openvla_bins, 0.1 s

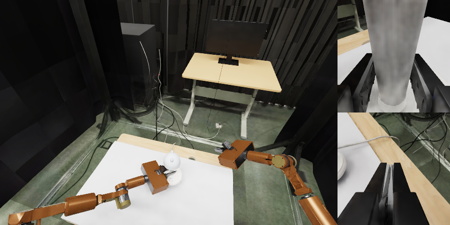R 249 189 820, -54 4 84, 75 -43 50, 0. L 17 319 883, 84 -7 54, 48 56 -68, 22. Base. Camera 891, 1 -77 -64

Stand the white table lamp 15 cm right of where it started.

128 128 128 128 128 128 0 121 124 130 128 127 128 0 128 128 128
